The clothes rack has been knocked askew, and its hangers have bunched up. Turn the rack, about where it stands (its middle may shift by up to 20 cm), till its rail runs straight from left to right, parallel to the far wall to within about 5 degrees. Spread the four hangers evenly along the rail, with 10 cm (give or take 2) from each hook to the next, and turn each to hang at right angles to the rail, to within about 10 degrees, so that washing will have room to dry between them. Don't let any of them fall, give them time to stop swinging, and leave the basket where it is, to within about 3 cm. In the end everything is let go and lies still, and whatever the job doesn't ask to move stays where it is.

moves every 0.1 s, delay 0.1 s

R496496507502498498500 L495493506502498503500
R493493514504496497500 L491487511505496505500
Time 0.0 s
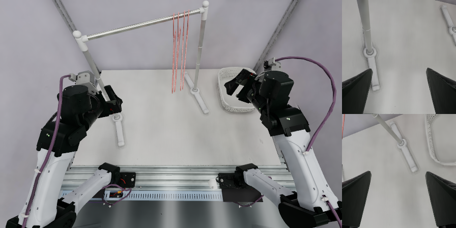C559 R565624359492535593592539494086 L440627344503544590597479508085

R487487525507493494492 L484477520508492509492
R482477534512490493492 L478465527512489512492
R480470535515488492494 L475457529515488512494
R479462535518487493495 L472451533518488512493
R479459534519487492495 L470450533518487512494
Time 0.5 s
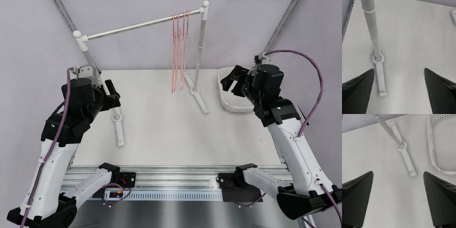C559 R562625368488535593594533500078 L437624351494542591599488512077

R478458535519487492500 L468449536518487513495
R482464526516490494500 L475454527516490510500
R480465528516489494500 L477457522515491509500
R478465531517488493500 L479460518514492507500
R476463536518488493500 L480460517514492507500
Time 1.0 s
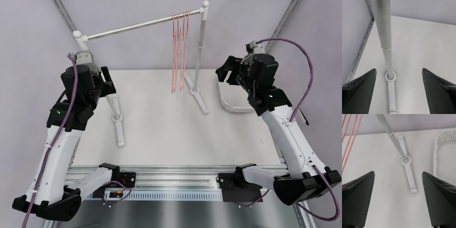C559 R557619379479525595596525514074 L430617362481531593598499521072

R474466540518487492494 L483465513512493505500
R473468540518487492494 L487471507510495504500
R473467539518487492495 L490473502509496502500
R474467537518488493500 L491475500508496501500
R476470532516489494500 L491476500507496501500
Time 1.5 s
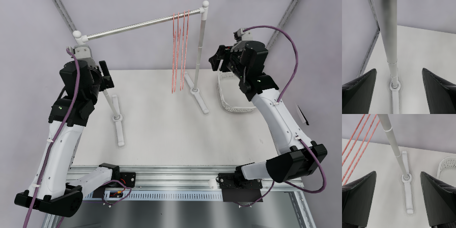C559 R549616395469517594595515528068 L427613366477526594597502523072

R478472527515491495500 L491477500507496501500
R481474522513492496500 L493480500506496501500
R483475518512493497500 L495489500504498500500
R487476512511494498500 L498497500
R488478509510495498500
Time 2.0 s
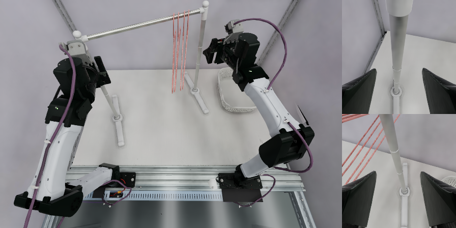C559 R544613405463511592593508537068 L425607367473519594596501527072

R489479508509496498500 L501502500
R489479509509496498500 L502502500
R489480509509496498500 L502502500
R489482509508496499500 L502502500
R489482508508496499500 L502502500
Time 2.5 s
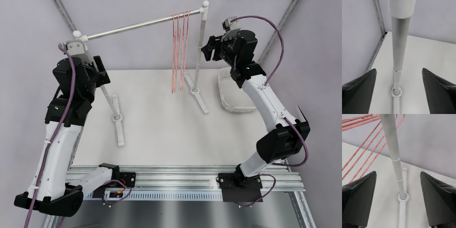C559 R542612408461509591592505539068 L425607367473519594596501528072

R490482506508496499500 L501502500
R492482503508497499500 L501502499
R493482501507497499500 L502502500
R493482500507497500500 L501502500
R493482500507497500500 L501502499
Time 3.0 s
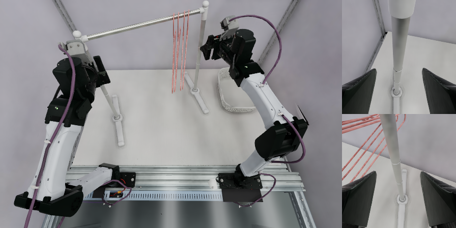C559 R541612410459508591591503540068 L425607367473519594596501528072

R494483500506498500500 L501502499
R495485500506498500500 L500502499
R496489500504499500500 L500502499
R498496501 L500502499
hold
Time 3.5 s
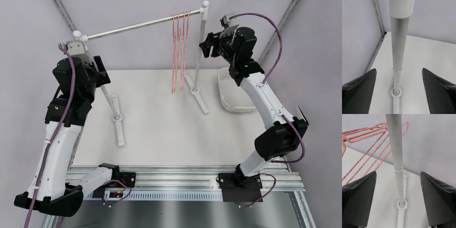C559 R540608410457503590590501543068 L425607367473519595596501527072

L500502499
R501502500
hold
L500502500
L500502501
L500502501
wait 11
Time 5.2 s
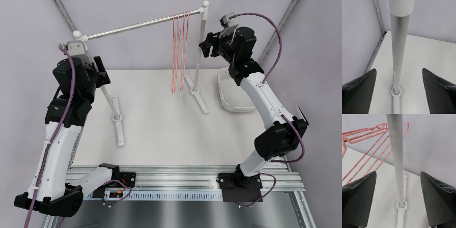C559 R539608410457503590590501543068 L425607366473519594596501527072

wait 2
R496499508 L498500506
R491499515 L496500513
R485499525500500500495 L494500520500500500493
R481505532499500500495 L494497526501500500493
R482509531498500500486 L496491525503501500483
R486510528498501499489 L497484521505501500488
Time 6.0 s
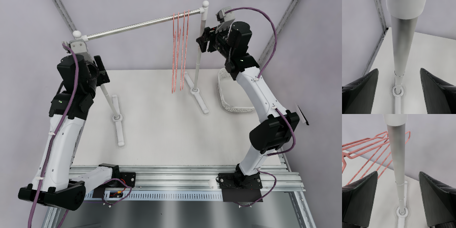C559 R535606417456501590590500544063 L422612372471525593596502529064

R492507518498501499480 L499477514507502500480
R496502511499502500486 L500474508508502501488
R498501505500501500460 L500475504508502501460
R499501503500501500460 L501477503507501501460
R498503503500501500467 L501478502507501501467
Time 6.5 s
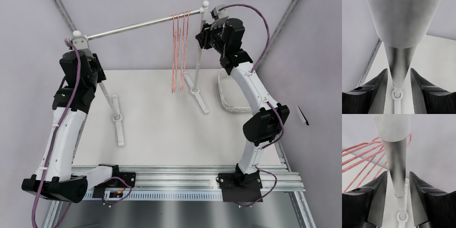C559 R533607423456503590590500544026 L422613376472525593596503528027

R497503502499500501481 L502479502507501499481
R497503502499500501481 L502479502508500498482
R497503502499500501481 L502479502508500498482
R497501498499502501490 L500477503507501498490
R498499494499503501490 L498475504507503498490
R499499484499506501490 L494476506507506498490
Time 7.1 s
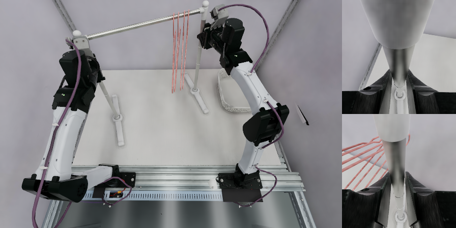C559 R533607423457503590590499543020 L421613377473526593596505527019

R499499474499508501490 L491477507508509497490
R500499461499512501490 L489477508508512497490
R503499452498514502490 L489476511509515497490
R504499448498516502490 L491476515509517497490
R505499446498517502490 L493477517509518496490
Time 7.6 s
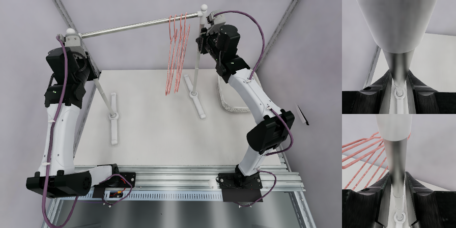C559 R531607414468502595595498533019 L415613380482527595598505517020

R506499460498513502490 L500477513509515496490
R506498460499513502490 L502478512508515495490
R505498459499514503490 L503478512508516495490
R504499455500515503490 L504479512508517495490
R504501454500515503490 L505480511508517494490
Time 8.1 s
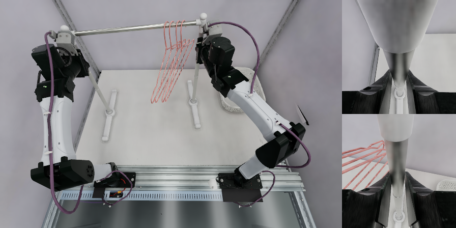C559 R529607399482503598598496518019 L409613385496527596600505503020

R506503464500512503490 L508482508508514494490
R507504473500510503490 L510484506507512494490
R508506484500507503490 L512486504507509494490
R507508490500504503490 L512488502506508494490
R507508493499503503528 L513488501506507494528
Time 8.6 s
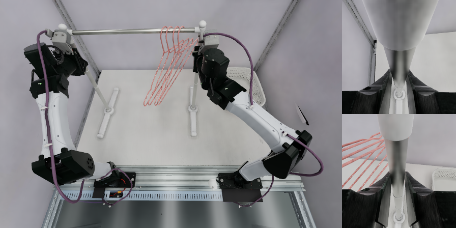C559 R528607389493502600600496507019 L407613388505525597600504493020

R506508495499502502528 L512488501506506494528
R506508495498502502526 L512488501506506495526
R506505495 L508496499502504497500
R507504495 L505502497
R507504495 L504504496
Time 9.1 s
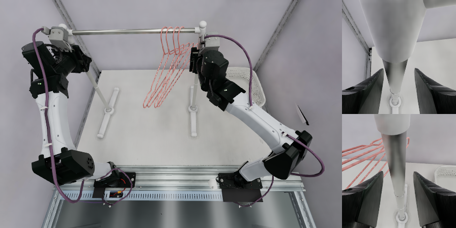C559 R528609389494502600600500506046 L409609389511519598599500489047

R506503495 L503504497
R506500488 L500502486
R505497481 L498500475
R504497470 L498498461499501500500
R503497464 L500498453499503500500
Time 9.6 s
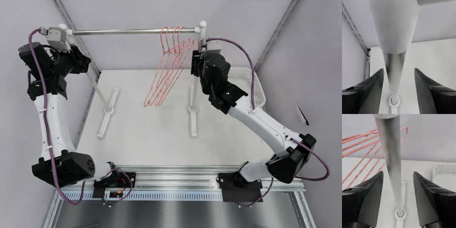C559 R530609384495503600600500505046 L409607385512517598599500488047

R504498461 L502500451498504500500
R504500473 L504507466496504499500
R507501474 L518511477495506499500
R509502473499501498500 L532515484494508498500
R509503467498500497500 L539516485494508498500
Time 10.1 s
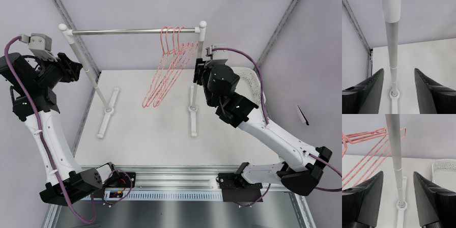C559 R531606371494500600600501506046 L410601370513512598599501487047

R513497465499498497500 L546513488495507499491
R518492468499498498500 L547509492496506499491
R520494472498497497500 L545510498496503499493
R513500482497498496500 L527515503494500498500
R506505489497498495500 L524517505493498498500
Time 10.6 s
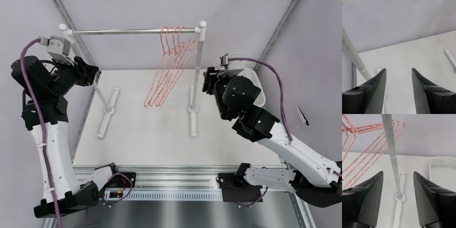C559 R537601357491499600600503509046 L430599365528510595596502472038

R501507494497498495500 L525516505494497499500
R500506495497497495500 L534514504495498499500
R500504496498498496500 L528513503495498500500
R499503497498498497500 L523510503496496500491
R496503500498498497500 L524508505497496500491
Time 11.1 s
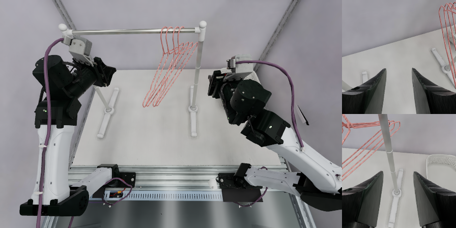C559 R540601353489500599599501511046 L445600364534511593594500466037

R495504502498498497500 L533507505498497500493
R494503502499498497500 L527507505
R494501503 L525506508499497501495
R495501503 L526505510499496501495
R495501502 L535504509499498501500
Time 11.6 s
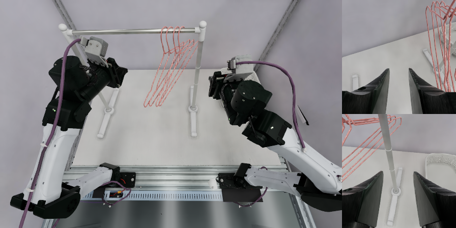C559 R540602353489501599599500511046 L458600363538511592593499462027

R497499501 L529503508
R499497500 L527499508501497500495
R500497500 L528493507503497500495
R501497500 L537489505504498499500
L530490505503499499500
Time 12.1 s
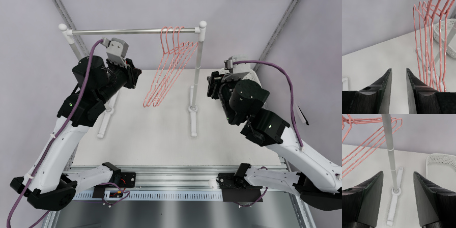C559 R539602353488502599599498512046 L472602363542514590590500457020

L524491512503497499500
L518492517503497499500
L520491518503498499500
L521493516
L519494512502499499500
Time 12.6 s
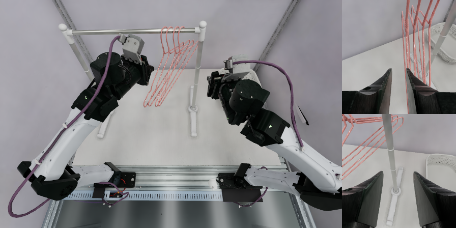C559 R539602353487502599599498513046 L483601367545512589589500455020

L512492508503499499500
L508492509503499499500
L506492510503498499500
L506494512
L507496512502499500500
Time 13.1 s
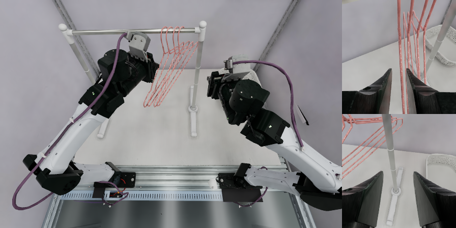C559 R539602353487502599599498513046 L487600369546511588589500454020

L507497512
L507495512
L505494510
L503495507
L501496505
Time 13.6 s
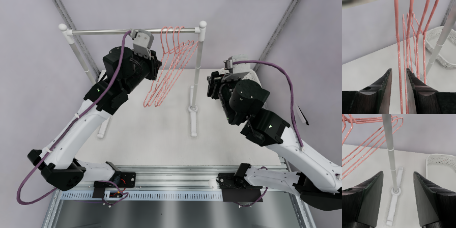C559 R539602353487502599599498513046 L489601372546510588589500454020

L501496504
L501496504
L501496504
L501497504
L500498503
hold
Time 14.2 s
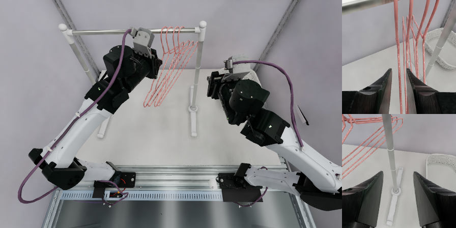C559 R539602353487502599599498513046 L490600373546509588589500454020

hold
hold
hold
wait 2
L498501503
L496500505
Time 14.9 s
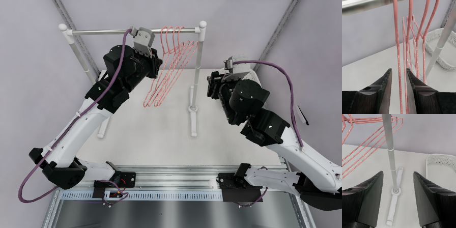C559 R539602353487502599599498513046 L490599373546509588589500454020

L500499511
L503498516
L509498520
L512499522
L512500520
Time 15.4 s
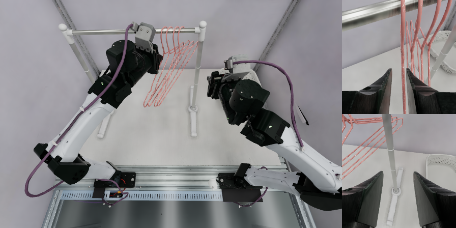C559 R539602353487502599599498513046 L490598379544509589590501456020

L511500516
L508501510499503500500
L505500506500503500500
L503499503500503500480
L502500501500503500480
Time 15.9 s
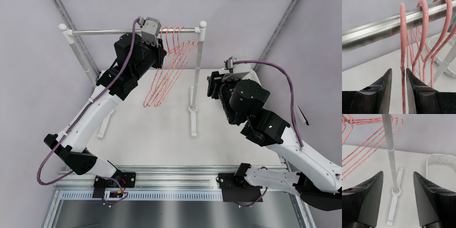C559 R539602353487502599599498513046 L493599384544509589590501456016

L502500500500502500488
L502501499
L502501500
L502501500
L493501500499500500496
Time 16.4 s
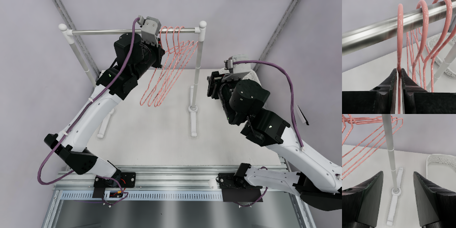C559 R539602353487502599599498513046 L493598385544509589589501455005

L485500500499498500496
L469499499500494500496
L455499499499490500496
L449500497499488500496
L447502495498487500496
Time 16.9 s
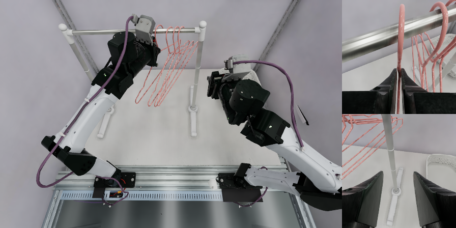C559 R539602353487502599599498513046 L487597386542508591591501458005

L450505493498488500496
L452507493498488500496
L449507494498488500496
L449506494498488500496
L451506494498488500496
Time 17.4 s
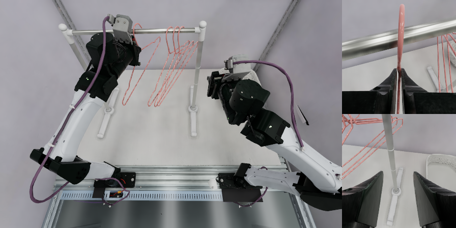C559 R539602353487502599599498513046 L468596386528507596596501472005

L452507494498489500496
L454509493497490500496
L456510493497490500496
L456510493497490500496
L457511493497491500496
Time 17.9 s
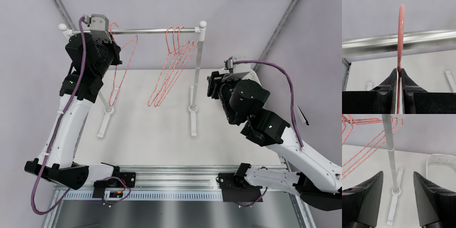C559 R539602353487502599599498513046 L448595386512507599599500488005

L459511493497492500496
L459511493497492500496
L461511493498492500496
L471510493498495500496
L479510494498496500496
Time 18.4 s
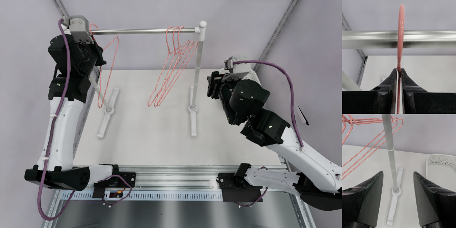C559 R539602353487502599599498513046 L430596386498508600600500502005

L492508495
L499508496
L501508496498501500526
L501508496498501500526
L501508496498501500523
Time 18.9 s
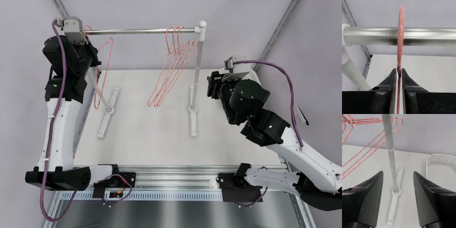C559 R539602353487502599599498513046 L426596386495508600600500505017

L501508496
L500507496
L500506497
L500504498
L501502485499501500500
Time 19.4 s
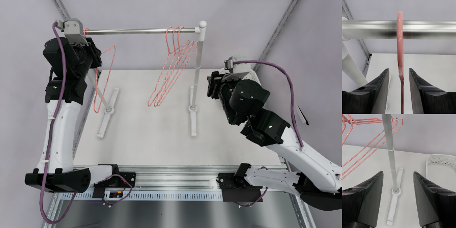C559 R539602353487502599599498513046 L427597385496509600600500504030

L502501472499502500500
L505500459499504500500
L508496452500505500500
L511497452500506500500
L510504468498505500500
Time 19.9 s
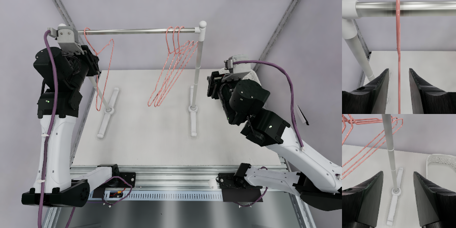C559 R539602353487502599599498513046 L428595372499506600600500501030

L522510483496507500500
L535513495495509501500
L546515499494511501500
L535514501494508501500
L530510502496505501495
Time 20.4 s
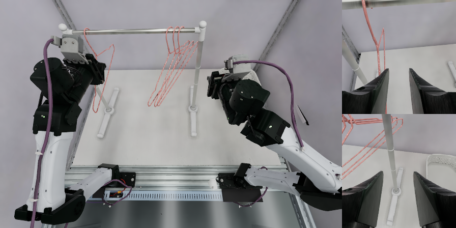C559 R539602353487502599599498513046 L439595363513506599599500487030

L531508505497504500495
L540507507497505500500
L534507508497504500500
L532504509498503500500
L533500508500503499500
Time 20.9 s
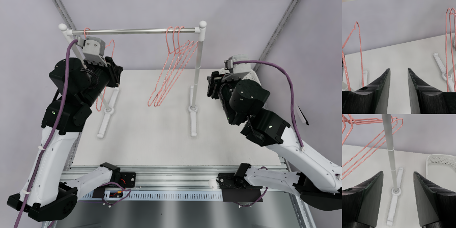C559 R539602353487502599599498513046 L454598363524510597597502476025

L541496506501505498500
L535493505502505498500
L534492507502504497494
L536489507503504497494
L544486506503506496500
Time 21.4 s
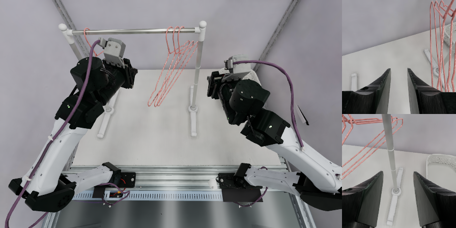C559 R539602353487502599599498513046 L467601364533513594594503467022

L538485505503505496500
L534485509503505495500
L531484511504504495500
L533483512504505494500
L533484511503506495500
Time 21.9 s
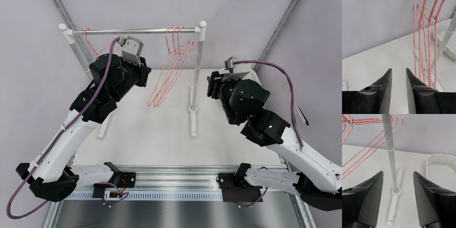C559 R539602353487502599599498513046 L480602366541514590591504458020

L527485508503505495500
L521484508503504495500
L518484508503504495500
L516484509503504495500
L515485510503503495500
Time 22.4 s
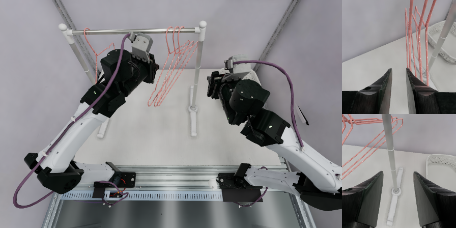C559 R539602353487502599599498513046 L487602370545513588589503454020

L514486509503503496500
L512486510503503496500
L511485510503502496500
L509486509503502496500
L506486507502501496500
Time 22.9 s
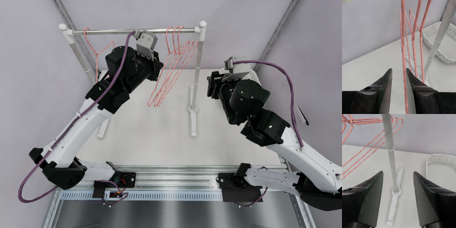C559 R539602353487502599599498513046 L491602372548513587587503451020

L504486505502501496500
L503485504503500496500
L503487503502500496500
L504488503502500496500
L503489503502500497500
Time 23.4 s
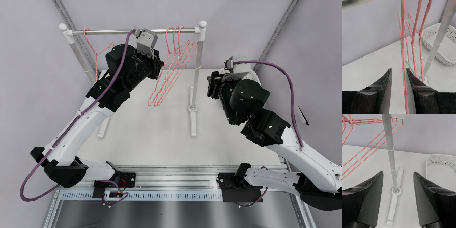C559 R539602353487502599599498513046 L491601373549512586587502450020

L503493502501500497500
L502497501
hold
hold
hold
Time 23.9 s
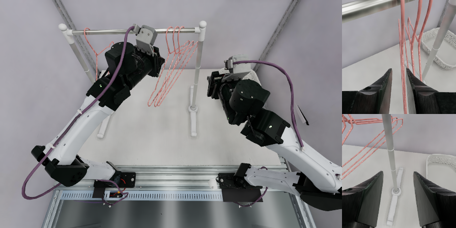C559 R539602353487502599599498513046 L492598374549509586587501450020

hold
L504499506
L509498512
L514498520
L516501525
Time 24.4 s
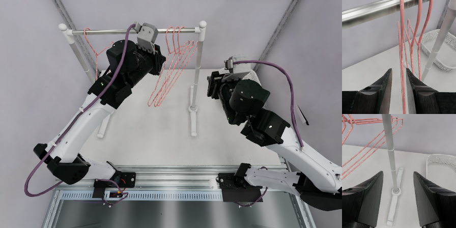C559 R539602353487502599599498513046 L494597376549509586587500450020

L514502523
L510501520
L505500513
L502497508
L500497504501500500481
